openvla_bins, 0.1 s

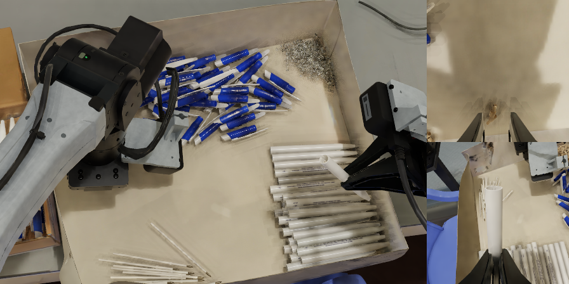R 141 35 703, -83 33 46, -5 -85 52, 8. L -148 27 868, -21 32 93, 10 95 -30, 22. Camera 856, 0 -29 -96

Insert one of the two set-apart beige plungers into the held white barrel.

128 128 128 128 128 128 0 128 129 129 128 128 128 58
